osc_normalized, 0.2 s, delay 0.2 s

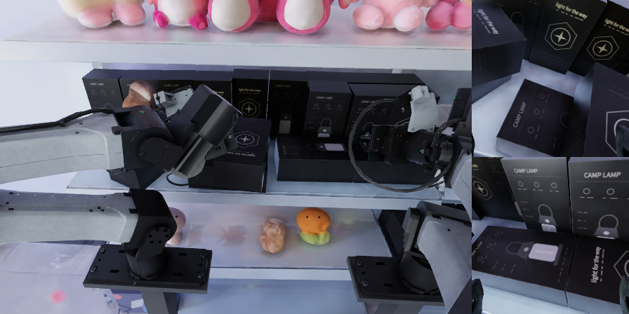R 227 -201 158, 86 34 -37, 31 -94 -14, 97. L 201 164 161, 91 7 -41, 21 -93 30, 98. Camera -315 60 499, 80 4 -59, 6 -100 0

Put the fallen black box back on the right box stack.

[-0.004, 0.007, -0.003, 0.003, 0.006, 0.009, -1.00, -0.001, -0.014, 0.004, 0.010, -0.002, -0.018, -1.00]
